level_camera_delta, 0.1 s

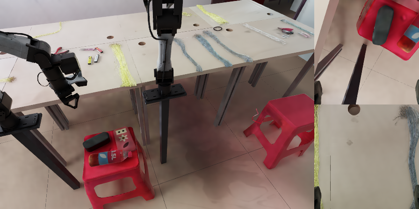R -4 293 913, -11 88 46, 96 -2 28, 98. L -403 548 551, -2 100 7, 69 6 -72, 98. Camera 597, -1 73 68, 100 2 0

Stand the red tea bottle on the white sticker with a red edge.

L517523486498505501500
